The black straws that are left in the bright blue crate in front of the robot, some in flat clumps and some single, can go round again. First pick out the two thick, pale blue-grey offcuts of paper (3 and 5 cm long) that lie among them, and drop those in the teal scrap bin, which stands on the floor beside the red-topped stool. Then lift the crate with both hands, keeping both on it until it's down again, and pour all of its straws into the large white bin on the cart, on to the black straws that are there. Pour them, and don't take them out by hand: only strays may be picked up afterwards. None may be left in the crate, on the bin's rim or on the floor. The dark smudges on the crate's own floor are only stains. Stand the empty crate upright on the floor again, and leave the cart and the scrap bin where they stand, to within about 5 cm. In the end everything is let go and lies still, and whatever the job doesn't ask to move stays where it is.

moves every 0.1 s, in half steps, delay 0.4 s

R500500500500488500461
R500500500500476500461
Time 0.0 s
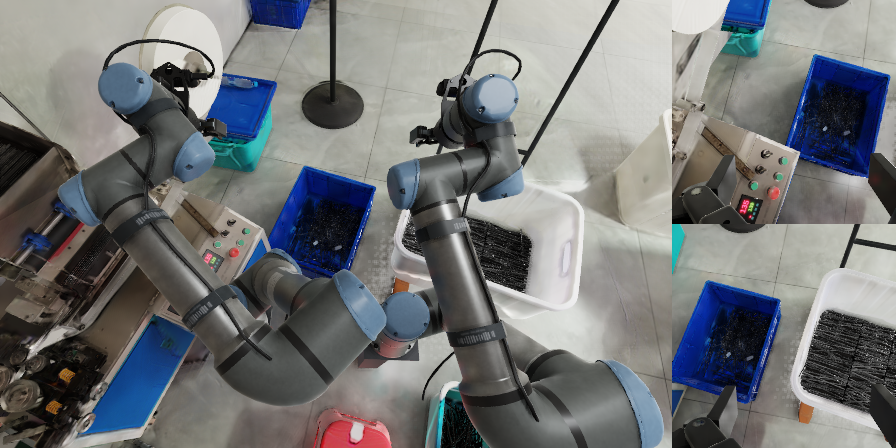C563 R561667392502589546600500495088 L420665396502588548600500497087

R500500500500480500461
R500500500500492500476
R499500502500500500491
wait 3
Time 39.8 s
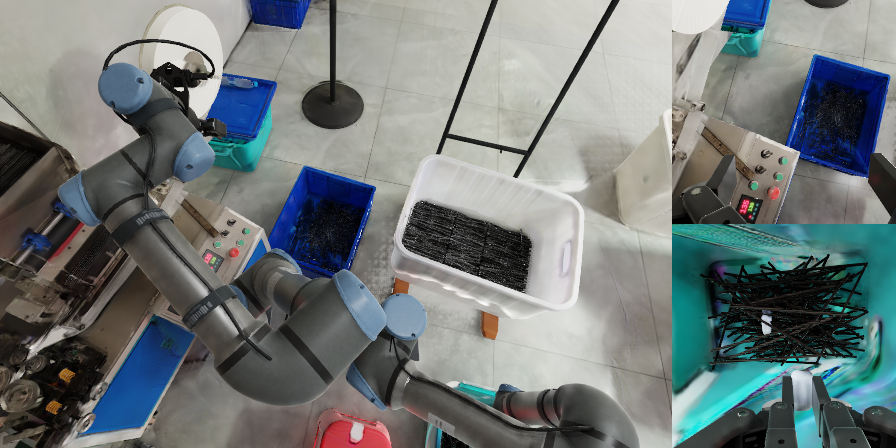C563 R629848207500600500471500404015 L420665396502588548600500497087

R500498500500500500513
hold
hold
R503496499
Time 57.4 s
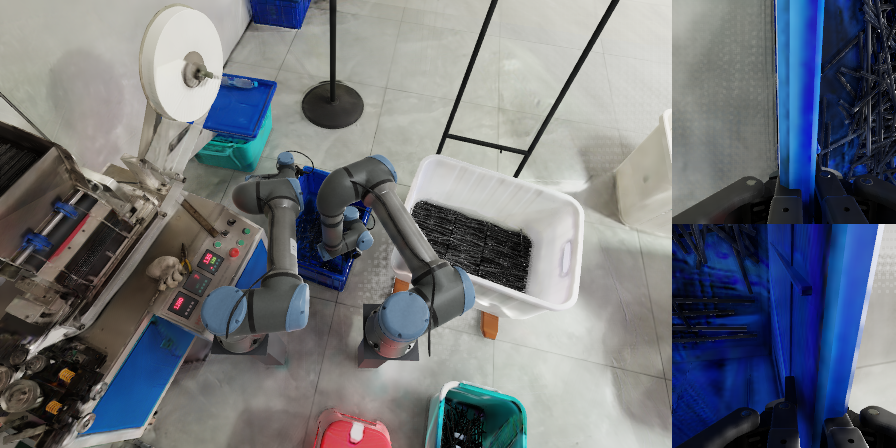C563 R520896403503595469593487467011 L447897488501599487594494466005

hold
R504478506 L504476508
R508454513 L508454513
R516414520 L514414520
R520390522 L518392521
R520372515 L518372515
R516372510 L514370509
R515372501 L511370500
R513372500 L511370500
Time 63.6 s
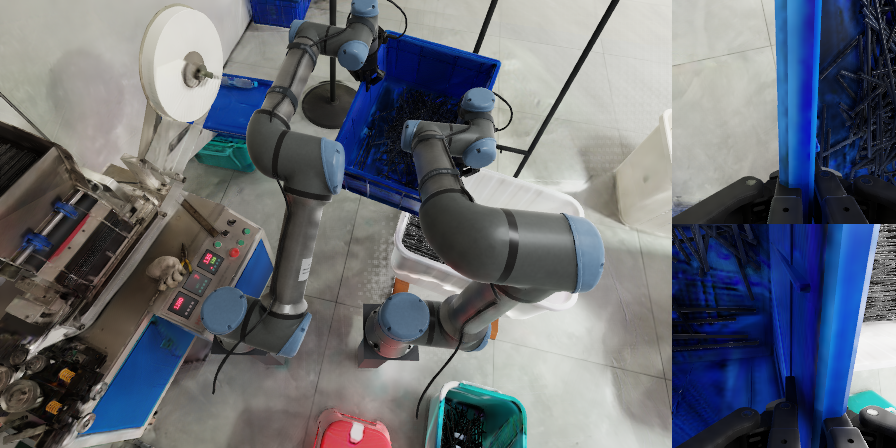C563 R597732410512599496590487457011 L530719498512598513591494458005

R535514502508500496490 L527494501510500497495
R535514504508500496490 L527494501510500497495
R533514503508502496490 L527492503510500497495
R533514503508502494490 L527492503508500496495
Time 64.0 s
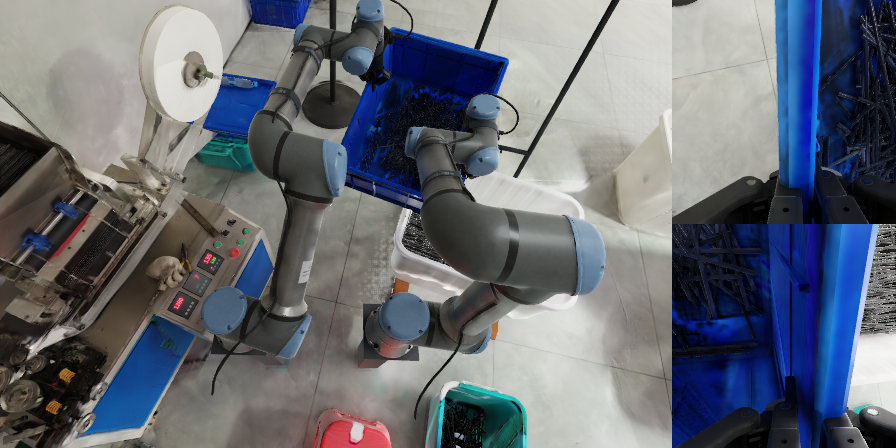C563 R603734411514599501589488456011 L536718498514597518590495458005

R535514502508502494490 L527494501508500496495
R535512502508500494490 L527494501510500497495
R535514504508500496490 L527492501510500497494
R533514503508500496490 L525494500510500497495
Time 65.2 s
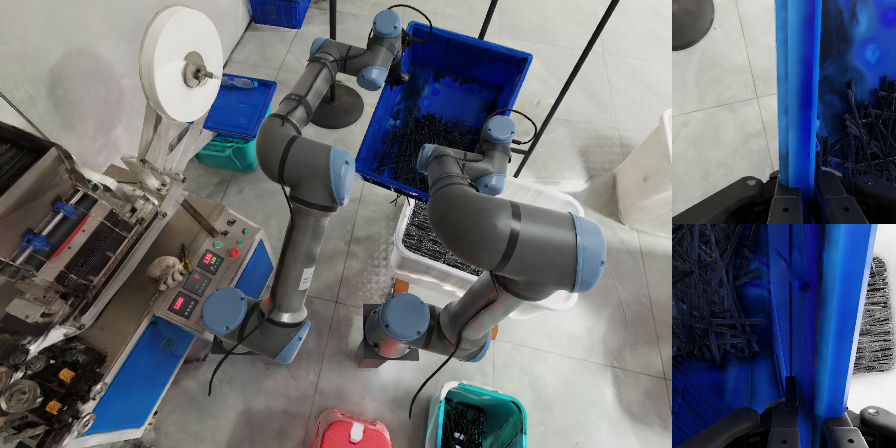C563 R620741414521597516588489453011 L552716497521592533590495456005

R535512504508502496490 L527492501510500497494
R522508503 L516492501507500498494
R523508502505500498490 L516498501507500498494
R525510502505500498490 L519498500507500498494
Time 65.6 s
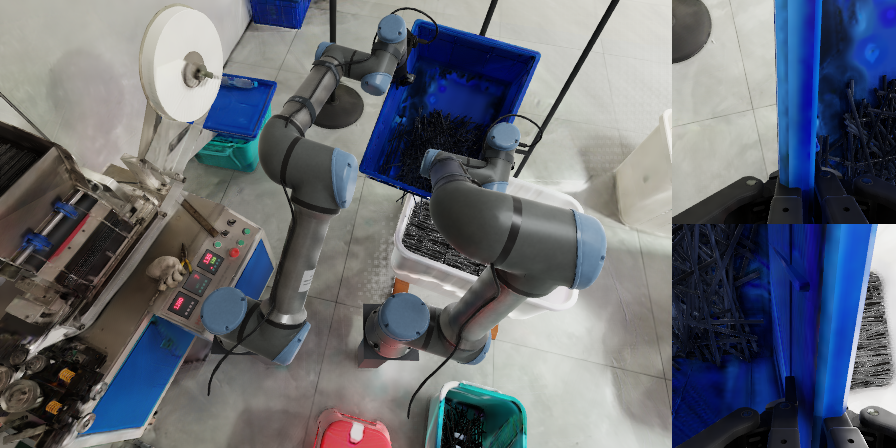C563 R625743415523595520587489453011 L556716497523590536590495456005

R534510506508500496490 L527492501508500496494
R534512506508502496490 L525496500508500496494
R534510506508502496490 L527498501508500496494
R534512506508502496490 L527500501510500497494
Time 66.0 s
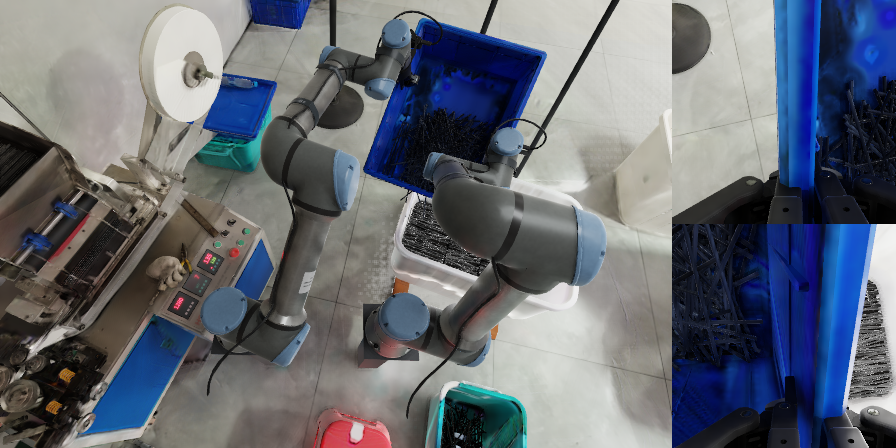C563 R630745415525594525587489452011 L561715497524588541589496455005

R534510506508500496490 L527500503510500497494
R534510506508500494490 L525500502510500497494
R524506504506500496490 L516500501
R524506504505502498490 L515502501505500498494
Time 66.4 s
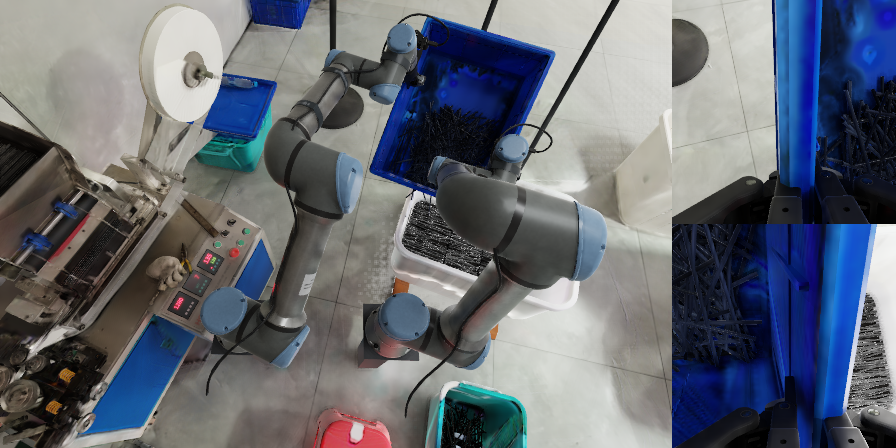C563 R635747417527592529587490451012 L566714497527585545589496455006

R528508504505502498490 L519502500505500498494
R536508506508502496490 L525500500508500496494
R534510506508500494490 L527500503508500496494
R535508508508500494490 L527498503508500496494
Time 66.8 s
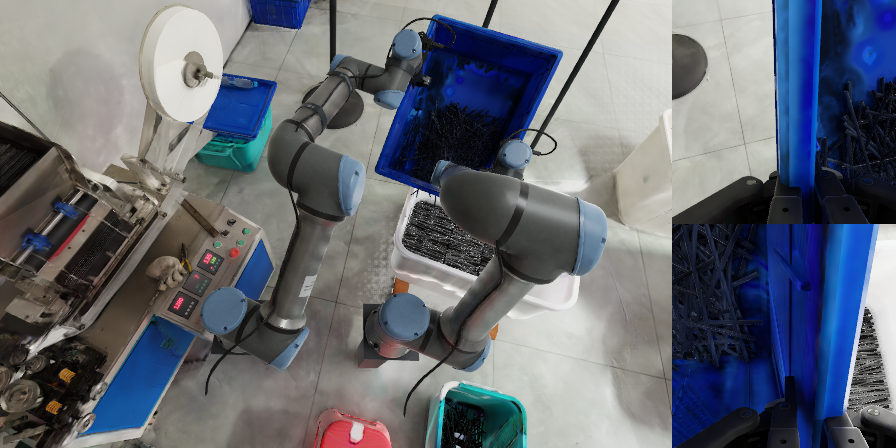C563 R639748418529590532587490451012 L569713497528583548589496455006

R536510506508500496490 L525500502508500496494
R536508506508502496490 L525498500510500497494
R536508506508502496490 L525496500510500497494
R524506504505502498490 L516500503505500498494
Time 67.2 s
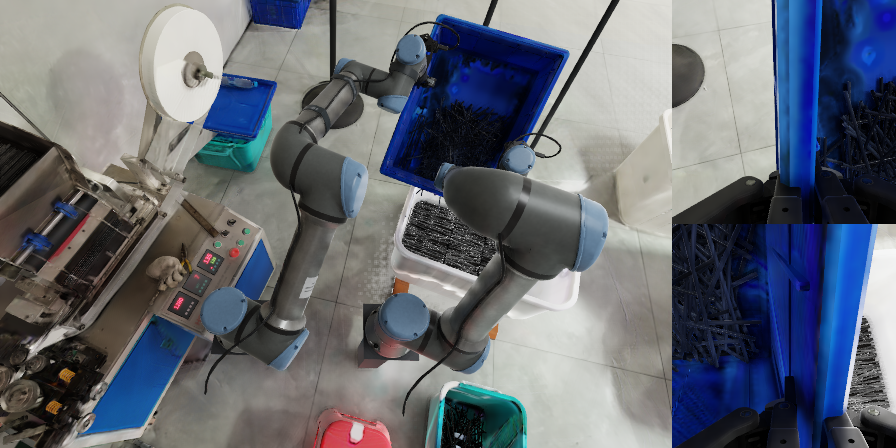C563 R644750419531588536586490450012 L574713496530580551589496454006

R524504504505502498490 L516500501505500498494
R528504505508502496490 L518498502507500498494
R535506508508502494490 L525498500510500497493
R535508508508500494490 L525500500508500496493
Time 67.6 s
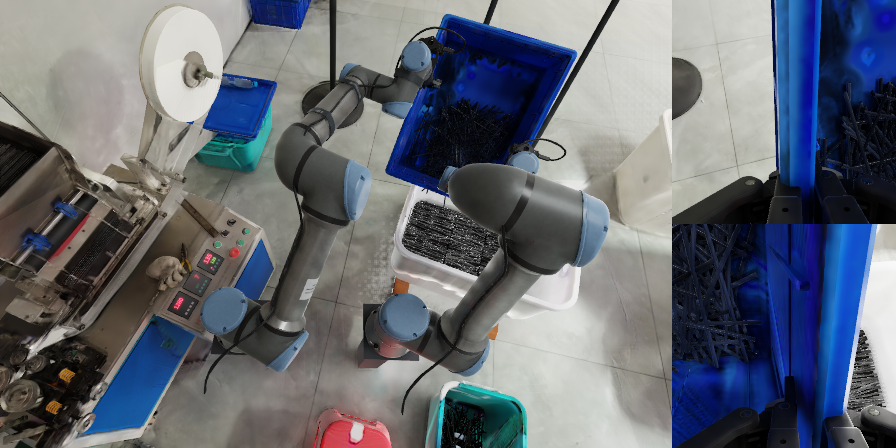C563 R650752420532586540586491450012 L579713496532577555589496454006

R535506508508500496490 L525498502508500496494
R535508508508500496490 L527500501508500496494
R535506508508502496490 L527498501510500497493
R535506508508502494490 L525498500510500497493
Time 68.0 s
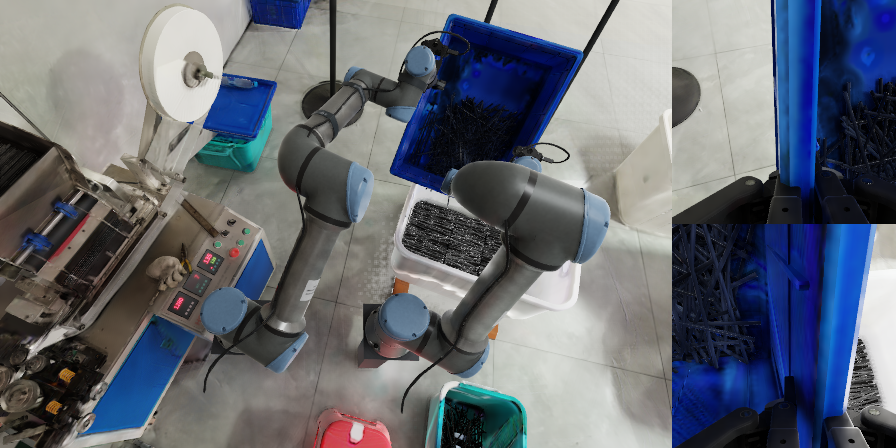C563 R655753421535583544585491449012 L583712496534574558588497453006

R535506508508502494490 L525496500508500496494
R535504508508500494490 L525498500508500496494
R537504509510500497490 L527498501508500496493
R537504509510500497490 L527498501510500497493
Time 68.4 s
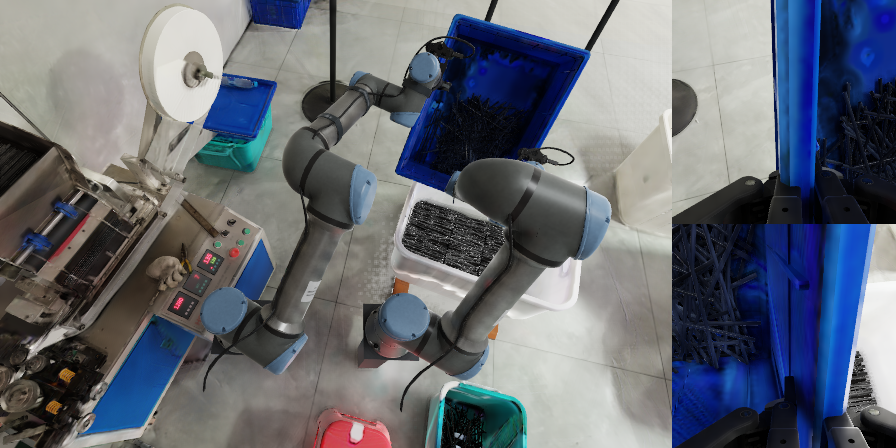C563 R660754423536581547585492448012 L587712495535571561588497453006

R537506511508502496490 L527498501508500496493
R535504508508502494490 L525498500508500496493
R535504508508502494490 L525498500508500494493
R535504508508502494490 L526496498510500495493
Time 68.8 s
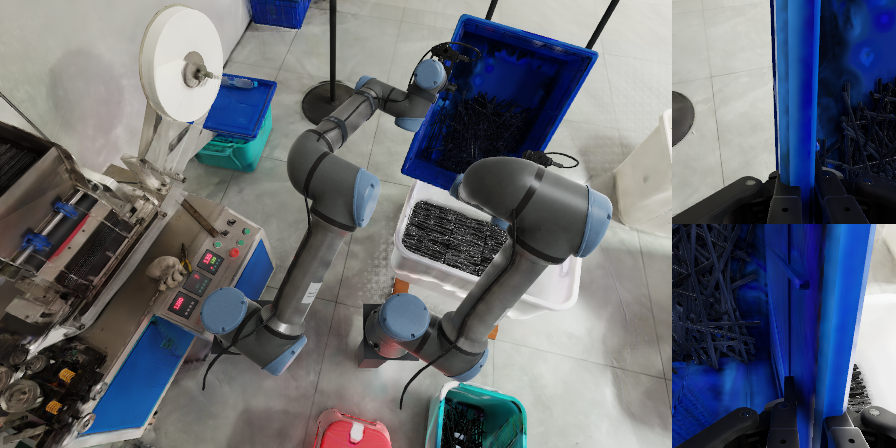C563 R665756424538577551585493448012 L592712495537567564588497452006

R523502506 L516498501507500498493
R524504504505500498490 L517498500505500498493
R528502505507500498490 L521498501505500498493
R537504509510500497490 L526498498508500496493
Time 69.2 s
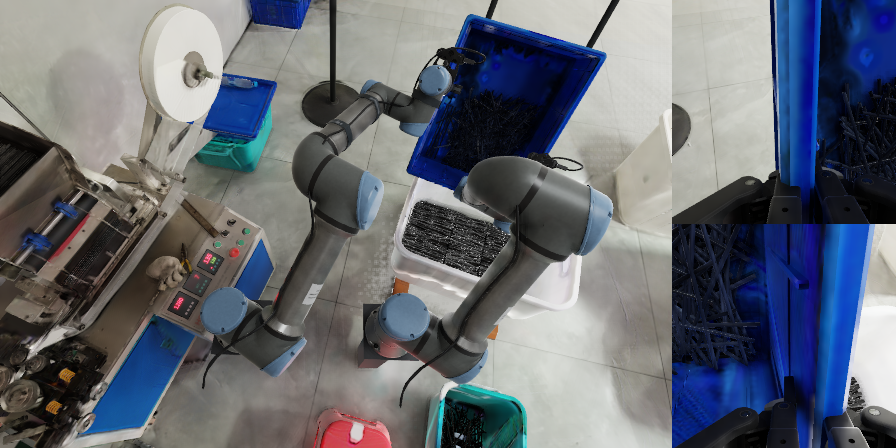C563 R672757426541573555584493447012 L597711495539562568588497452006

R537502509508502494490 L525498500510500497493
R535502508508502494490 L523500500510500497493
R535502508508502494490 L525498500508500496493
R535504508508500496490 L528498499508500496493
